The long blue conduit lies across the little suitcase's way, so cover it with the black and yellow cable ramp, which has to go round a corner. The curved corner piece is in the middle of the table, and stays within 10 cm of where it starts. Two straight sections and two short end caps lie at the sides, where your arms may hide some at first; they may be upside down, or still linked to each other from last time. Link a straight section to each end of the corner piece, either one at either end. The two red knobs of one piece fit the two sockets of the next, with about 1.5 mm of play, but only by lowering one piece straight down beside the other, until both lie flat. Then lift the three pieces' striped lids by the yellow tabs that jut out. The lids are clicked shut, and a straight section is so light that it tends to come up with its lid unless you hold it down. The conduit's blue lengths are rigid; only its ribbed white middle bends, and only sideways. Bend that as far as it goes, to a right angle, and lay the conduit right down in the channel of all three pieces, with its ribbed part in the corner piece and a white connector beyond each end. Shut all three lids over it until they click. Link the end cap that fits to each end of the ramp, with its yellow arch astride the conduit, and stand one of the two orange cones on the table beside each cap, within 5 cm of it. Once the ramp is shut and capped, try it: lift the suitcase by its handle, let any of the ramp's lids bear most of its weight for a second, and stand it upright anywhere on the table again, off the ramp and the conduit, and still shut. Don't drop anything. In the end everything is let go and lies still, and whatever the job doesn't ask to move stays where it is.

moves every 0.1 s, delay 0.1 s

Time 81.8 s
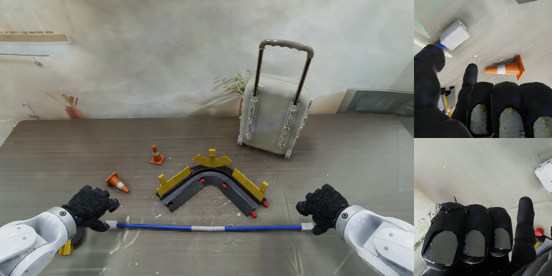C548 R569664319487599491518493402035e622572234 L427663323513599493504506600035e373571237

R500514500 L499515500499501500500
R499510500 L499511500
R500508500 L499508501
R500507501 L500507501
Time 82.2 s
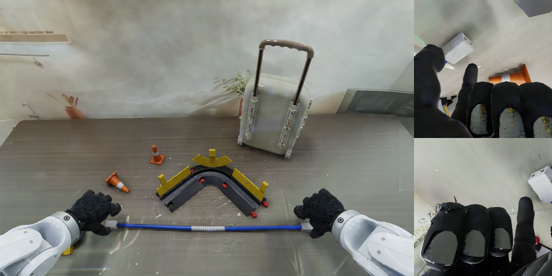C548 R569669319488599491518493402035e620575234 L427668323513599492505507600035e374574237

R500508501 L500507501
R499507500 L500507501
R500506500 L500506501
R500505501 L500506500
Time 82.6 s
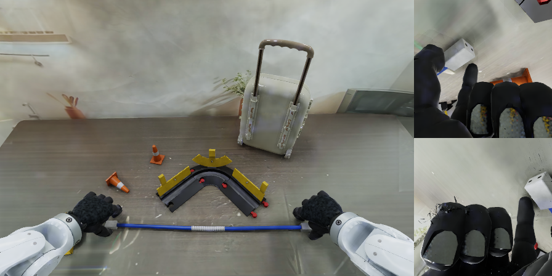C548 R569671319488599491518493402035e620577234 L427671323513599492505507600035e375576238

R500503501500499500463 L500503500500500500464
R499501501500499501463 L500502500500500500464
R500500501501500500484 L500501501500500500487
R500500501501500500484 L500501501500500500487
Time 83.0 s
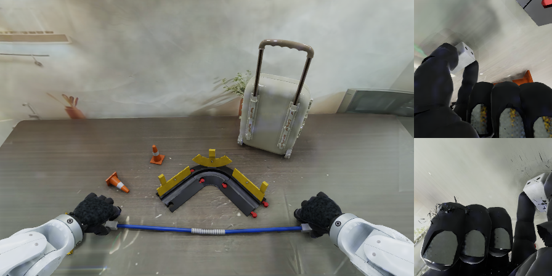C548 R569672319487599491519493402018e620577234 L427671323514599492505507600016e375577238

R500500501500500500484 L500500501500500500487
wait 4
R500497501 L500497500
R500494501 L500494500
R500484500500501500490 L500485499
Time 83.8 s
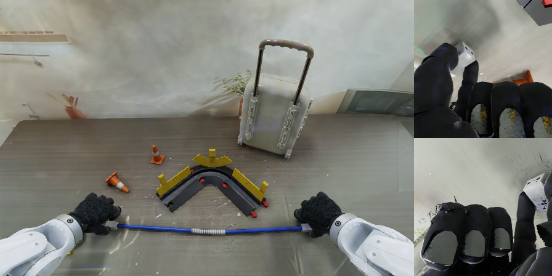C548 R569672319487599490518493402018e620576234 L427671322514599492505508600016e375575238

R500476500 L500477500501499500490
R500479497501505500490 L500479497501495500490
R500485492501509500490 L501485492500492500490
R499493488500511500490 L502493489500490500490
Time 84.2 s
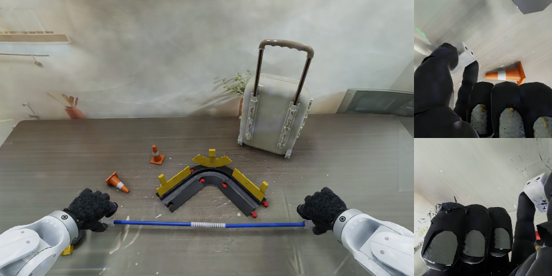C548 R569664317486599491511493401018e621572234 L427663321514599493498507600016e373572237

R498497488500512500490 L503497489500488500490
R497499489500513500490 L504500491499488500490
R496500491500513500490 L505501493499488500490
R493500493500513500490 L506500495500488500490
